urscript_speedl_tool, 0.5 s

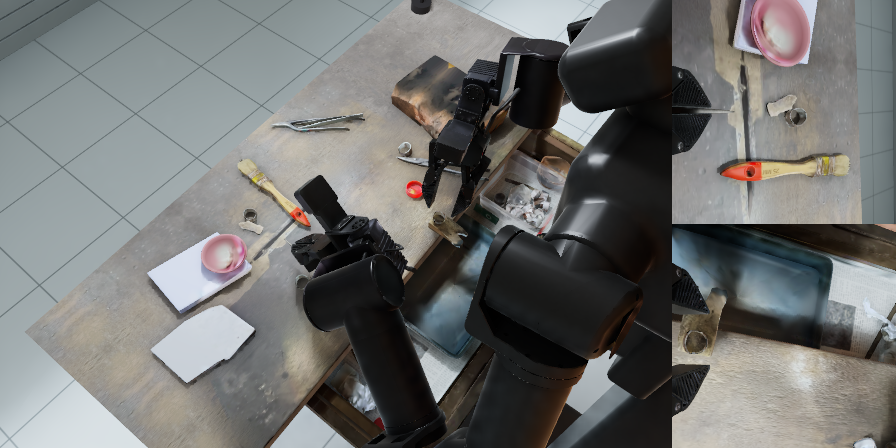R 196 957 674, -14 95 -29, -89 1 45, 40. L -64 965 585, -48 75 46, 68 -1 73, 4. Camera 1026, 0 83 55, 100 0 0

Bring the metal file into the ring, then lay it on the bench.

speedl(in_tool([-0.078, 0.000, -0.069, -0.04, 0.17, 0.08]), a=5) # right
rq_move(152) # right
speedl(in_tool([-0.004, 0.033, -0.022, -0.29, -0.06, 0.32]), a=5) # left
rq_move(255) # left
